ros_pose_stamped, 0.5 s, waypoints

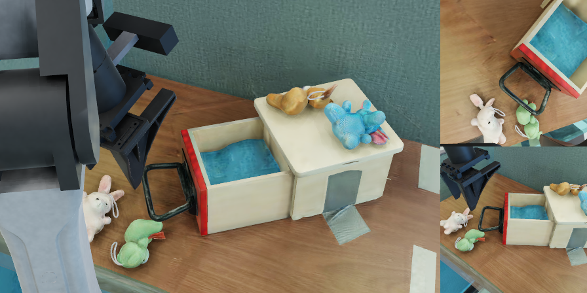R 265 125 101, 21 -21 -96, -23 -96 16, 73. Camera -181 -201 652, 67 27 -69, 38 -93 0
pose: {position: {x: 0.2645, y: 0.1247, z: 0.1014}, orientation: {x: 0.983, y: -0.104, z: 0.118, w: 0.092}}
gripper: {position: 0.0733}

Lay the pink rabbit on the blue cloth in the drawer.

pose: {position: {x: 0.2279, y: 0.1509, z: 0.0973}, orientation: {x: 0.992, y: -0.058, z: 0.077, w: 0.078}}
gripper: {position: 0.0700}
